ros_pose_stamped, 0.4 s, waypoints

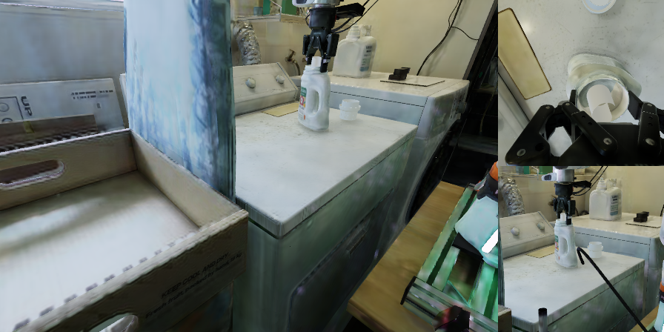R 534 -80 177, 0 1 -100, -94 33 0, 71. Camera 55 628 258, 67 -59 -46, -66 -75 0
pose: {position: {x: 0.5336, y: -0.0798, z: 0.1769}, orientation: {x: -0.578, y: 0.816, z: 0.002, w: 0.003}}
gripper: {position: 0.0706}

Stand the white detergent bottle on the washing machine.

pose: {position: {x: 0.5291, y: -0.0959, z: 0.2757}, orientation: {x: -0.577, y: 0.817, z: 0.004, w: -0.001}}
gripper: {position: 0.0301}
